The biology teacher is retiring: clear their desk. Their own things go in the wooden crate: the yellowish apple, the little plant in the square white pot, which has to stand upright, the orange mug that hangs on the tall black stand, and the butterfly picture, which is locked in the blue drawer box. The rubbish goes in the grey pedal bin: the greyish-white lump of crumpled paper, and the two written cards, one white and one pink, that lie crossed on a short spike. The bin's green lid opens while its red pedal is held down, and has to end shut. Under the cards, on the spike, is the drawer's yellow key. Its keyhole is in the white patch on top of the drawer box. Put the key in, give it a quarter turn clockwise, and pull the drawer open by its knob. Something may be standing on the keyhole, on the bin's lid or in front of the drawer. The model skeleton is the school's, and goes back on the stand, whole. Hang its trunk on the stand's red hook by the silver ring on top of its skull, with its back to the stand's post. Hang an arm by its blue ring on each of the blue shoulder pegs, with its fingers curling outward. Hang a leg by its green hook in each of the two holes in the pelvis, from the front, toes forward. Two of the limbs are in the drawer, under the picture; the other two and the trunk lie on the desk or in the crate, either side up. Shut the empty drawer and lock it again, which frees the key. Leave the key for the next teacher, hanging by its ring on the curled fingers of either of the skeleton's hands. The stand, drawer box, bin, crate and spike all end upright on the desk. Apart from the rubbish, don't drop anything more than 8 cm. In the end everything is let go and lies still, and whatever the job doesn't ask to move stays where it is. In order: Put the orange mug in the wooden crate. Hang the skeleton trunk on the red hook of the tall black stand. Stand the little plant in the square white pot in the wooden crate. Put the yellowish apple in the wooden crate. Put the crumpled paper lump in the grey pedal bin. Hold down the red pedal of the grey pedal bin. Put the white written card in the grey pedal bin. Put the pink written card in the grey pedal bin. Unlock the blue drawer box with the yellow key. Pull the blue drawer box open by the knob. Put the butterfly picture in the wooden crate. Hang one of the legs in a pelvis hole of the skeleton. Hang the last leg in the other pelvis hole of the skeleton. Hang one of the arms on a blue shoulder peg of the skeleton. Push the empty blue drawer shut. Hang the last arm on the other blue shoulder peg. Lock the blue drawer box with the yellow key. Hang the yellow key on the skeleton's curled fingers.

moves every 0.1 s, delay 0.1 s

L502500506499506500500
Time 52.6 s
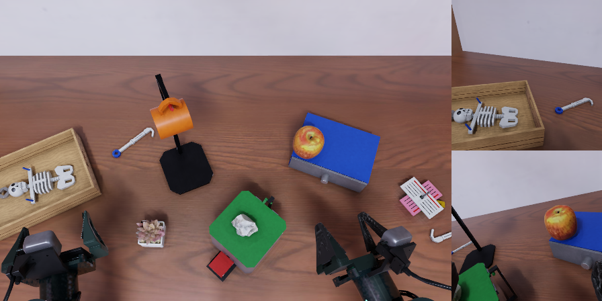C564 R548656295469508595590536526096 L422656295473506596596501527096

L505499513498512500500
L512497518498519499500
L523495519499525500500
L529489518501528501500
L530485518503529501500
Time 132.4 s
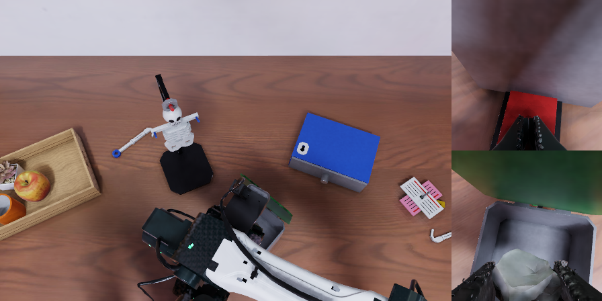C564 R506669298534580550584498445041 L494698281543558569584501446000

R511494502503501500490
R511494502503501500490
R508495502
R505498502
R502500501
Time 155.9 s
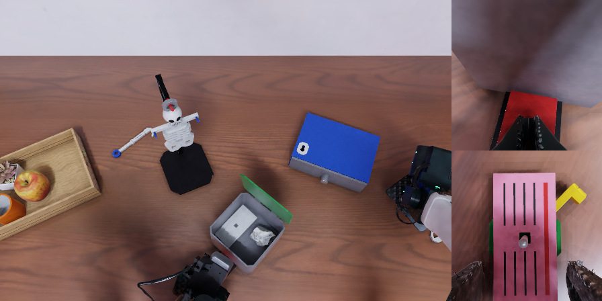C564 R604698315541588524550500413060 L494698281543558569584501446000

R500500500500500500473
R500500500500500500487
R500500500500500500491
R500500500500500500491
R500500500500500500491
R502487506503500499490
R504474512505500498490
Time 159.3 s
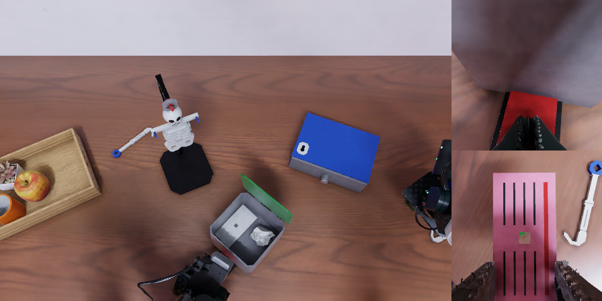C564 R599678302535590525552504415043 L494698281543558569584501446000

R454508442497485516490
R448501451496484516490
R444498457494485515490
R438496465491487515490
R432494470488489514490
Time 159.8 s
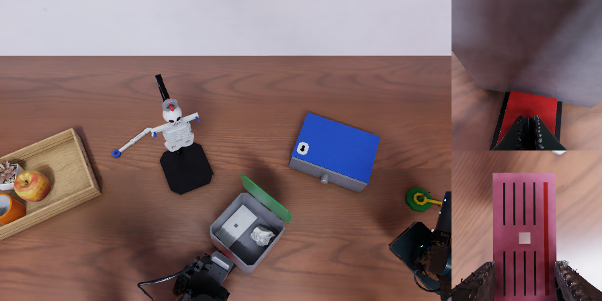C564 R579674280514596522566507426043 L494698281543558569584501446000

R430488477487494512490
R430480483489498509490
R430478483489503507490
R429478481488506505490
R430482488489509504490
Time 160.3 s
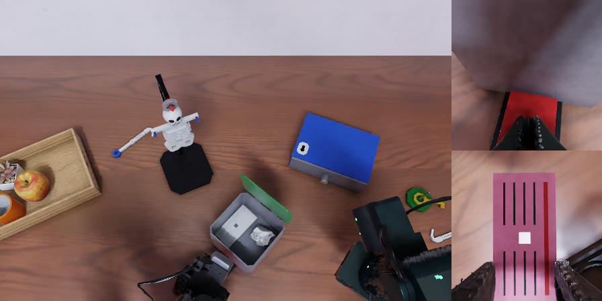C564 R546664269501600505580502440043 L494698281543558569584501446000

R432484494491511503490
R437491509492513501490
R441495521494513501490
R444502536495511500490
R445505545496508500490
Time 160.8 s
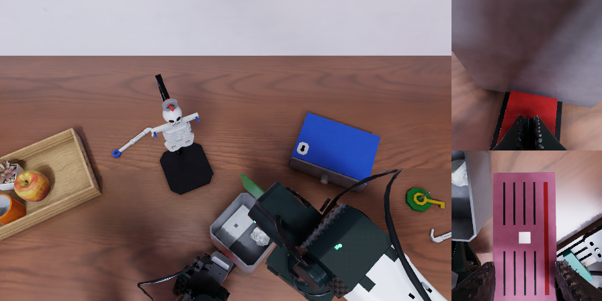C564 R520658278500600499575499434043 L494698281543558569584501446000

R451509546497505499490
R458513542497503499490
R470513530497502499490
R480513521
R490511510
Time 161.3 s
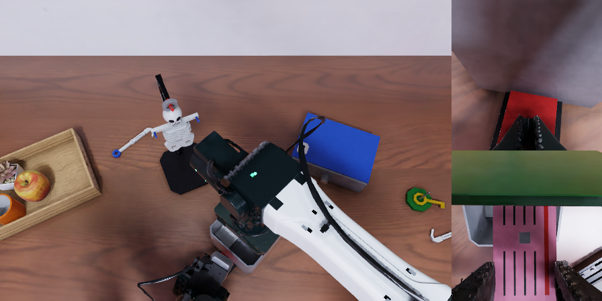C564 R506660292500600499573499432043 L494698281543558569584501446000

R495510505
R497510502
R498510502497502499490
R498511501497502499490
R498511501497502499490
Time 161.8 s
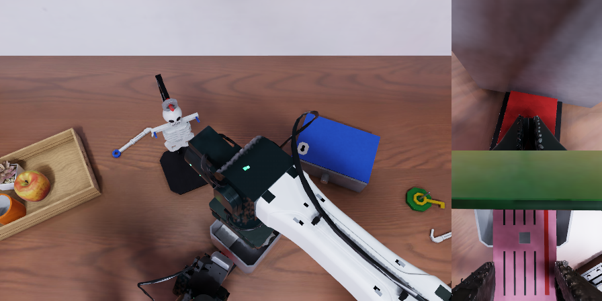C564 R505660293500600499573499432043 L494698281543558569584501446000

R498509501
R500506500
R500504499
R500502499
R501502499
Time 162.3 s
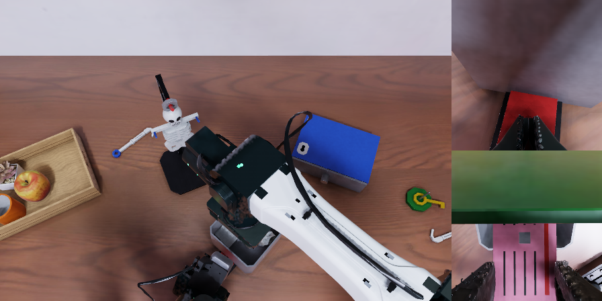C564 R504662293500600497572498431043 L494698281543558569584501447000

R502502499
R501502499
R501502499
R502502499
R502502499
R501502499
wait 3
R501501500500500500519
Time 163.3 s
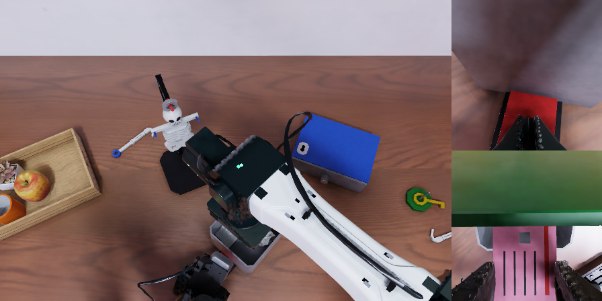C564 R504662293500600496572497431046 L494698281543558569584501447000

R501500500500500500519
R500500500500500500512
hold
hold
hold
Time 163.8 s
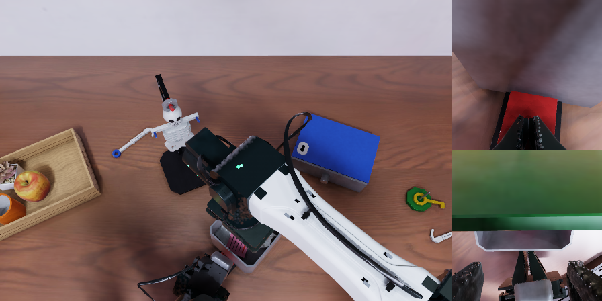C564 R505662293500600496572497431060 L494698281543558569584501447000

R510494492
R521489483
R536483473501501500500
R545475469503502502500
R555478468503501502500
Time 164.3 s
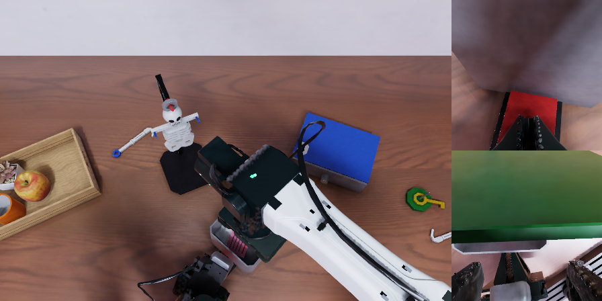C564 R514660286502600495571495430061 L494698281543558569584501447000

R560485469503500502500
R565495478502501500495
R567502486502501499495
R569508499502505498495
R571511507503508496500
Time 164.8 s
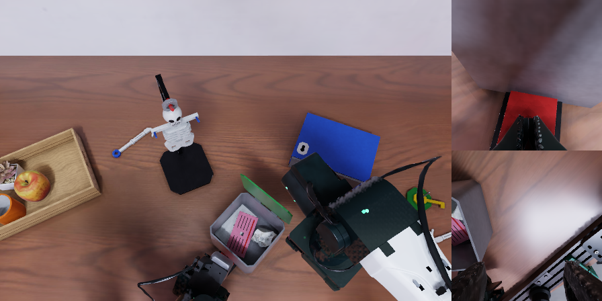C564 R541659278500600495562496421055 L494698281543558569584501447000

R573512516504514494500
R572512522505517493500
R572511528505520491500
R570511533504522491500
R567513537502524490495
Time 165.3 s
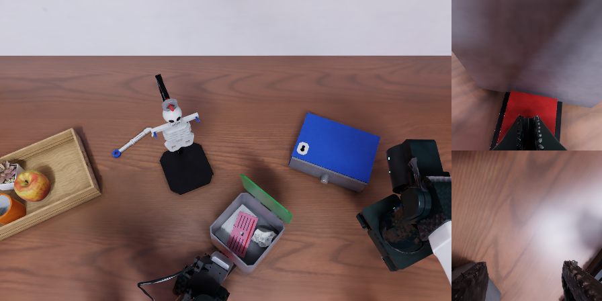C564 R573667290506600500529498404053 L494698281543558569584501447000

R565510542502525490495
R564508547502526489500
R564507548502529488500
R560510546502529489500
R557512543502528489500
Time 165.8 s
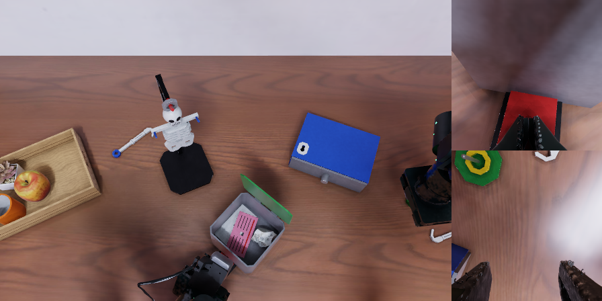C564 R595675307514599495497495400049 L494698281543558569584501447000

R546513532501524490500
R536514524501519491500
R524509517503513492500
R518505514504508493500
R512499509503505495500
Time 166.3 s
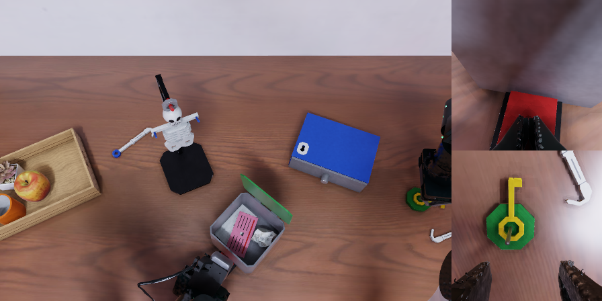C564 R606683316519598491476496403049 L494698281543558569584501447000

R510496506502503496500
R509495505502502496500
R509494505502502496500
R508494504502502497500
R507494504501501497500
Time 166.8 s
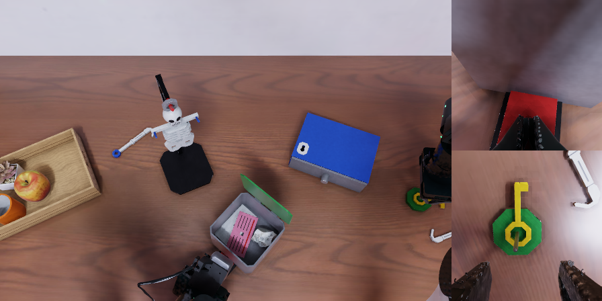C564 R607684316520598491474496404049 L494698281543558569584501447000

R507494504501501497500
R504495503
R502498501
hold
hold
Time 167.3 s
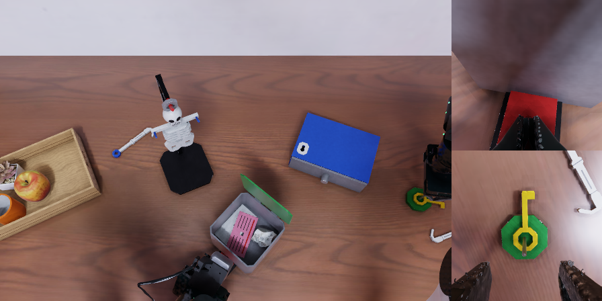C564 R609683317523597492473498404049 L494698281543558569584501447000

hold
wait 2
R499507498499499501500 L501497500
R499513496498498501500 L501494501501500499500
R498521494497498501500 L502491502
R497527493497498502500 L501489501
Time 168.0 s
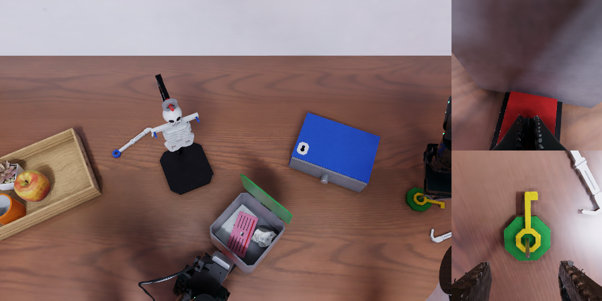C564 R609684319523597493473500404049 L494698281543559568584501446000

R496531490496498502500 L503485501501500497500
R496532491496498502500 L505481502502500495500
R496529491497498502500 L507475501503500494500
R496527491497497502500 L507472500503500494500
R496523491497497502500 L506468498503500494500
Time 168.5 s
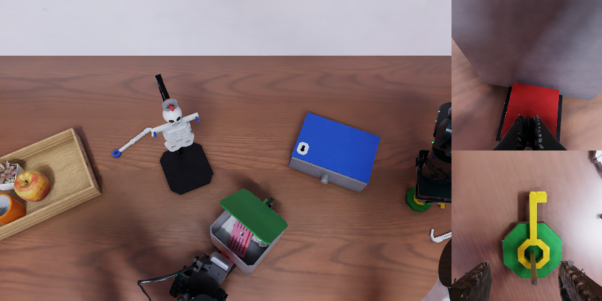C564 R609694319524597494473501404049 L492695280542561567584502446000

R496520492497497502500 L504467496503500494500
R496517492497498502500 L502470495503499494500
R496515492497498502500 L502471497503498495500
R495512492497499502500 L503477500503498495500
R495511491497499502500 L506479504504497494500
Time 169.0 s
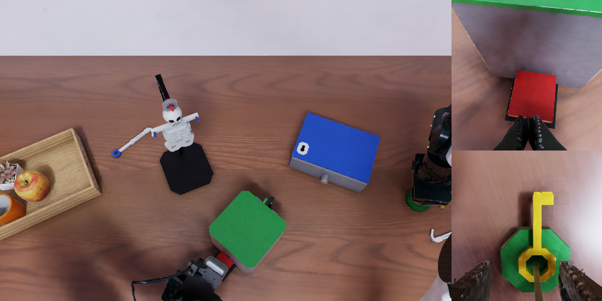C564 R610697319524597494473501404049 L489691277541564565583503445000

R495509491497499502500 L508482505505498493500
R495509491497499502500 L507484505505498494500
R495509491498499502500 L506484504505498494500
R495509491498499502500 L506485504504498495500
R496506493 L505486504504498495500
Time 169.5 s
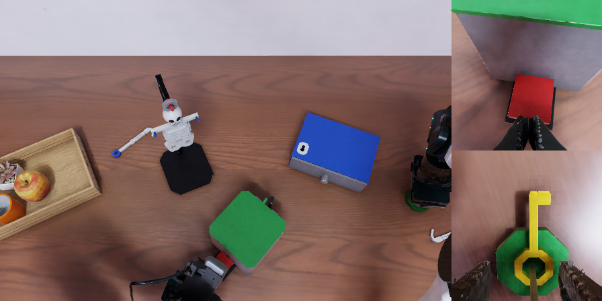C564 R609699318523597493473499404049 L490689277542562566584502445000

R498502498 L504490504503499496500
L503494502
L501498501
hold
hold
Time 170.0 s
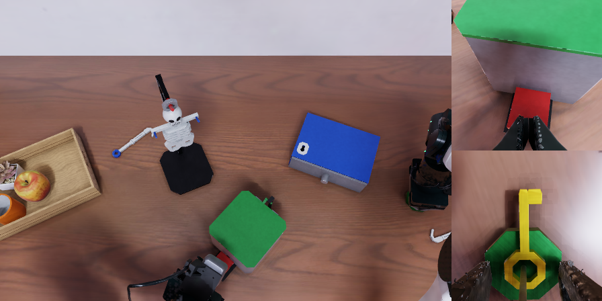C564 R609699317523597492474498404049 L491687278543559569584501446000

R499500499500500501465
R499500499500500501465
R498500498499500501484
R498500498499500500488
R499500499499500500488
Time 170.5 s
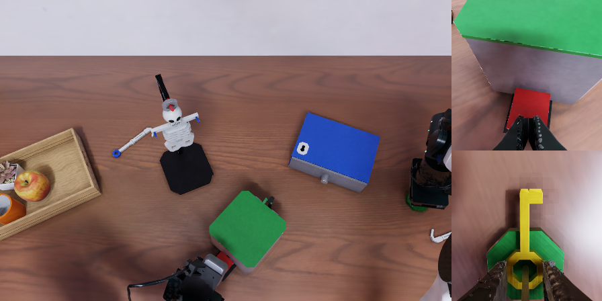C564 R609699317523597493474499404027 L491686278543559569584501446000

R499500499499500500488
R502488505502500499490
R505475511505500498490
R505470511505500497490
R507466514507500496490
R508462516508500495490
R508460516508500495490
R508458516508500495490
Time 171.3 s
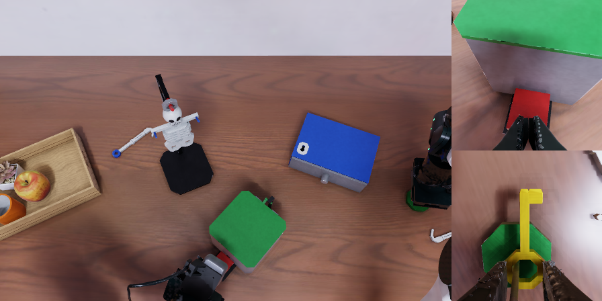C564 R608694316521597490474496404027 L491686278543559569584501446000

R508458516508500495490
R507458515508500495490
R506458513507500496490
R504467508505500497490
R502476505503500497490
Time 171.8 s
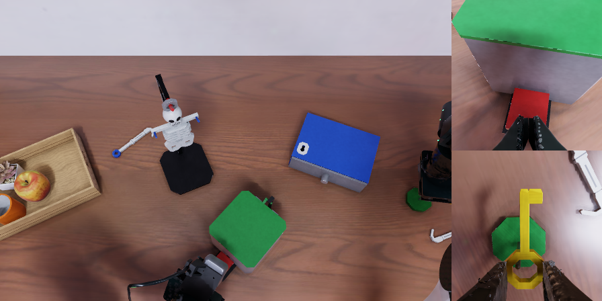C564 R608687316521597490474496404027 L491686278543559568584501446000

R503481506503500497490
R504481509505500497490
R505481511506500496490
R505481512506500496490
R506481511506500496490
R506481511506500496490
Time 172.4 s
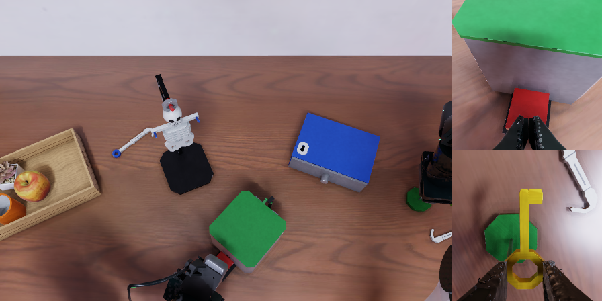C564 R608686315520597489474494404027 L491686278543559568584501446000

R505483509505500496490
R503487506503500497490
R503493503
R502498500
hold
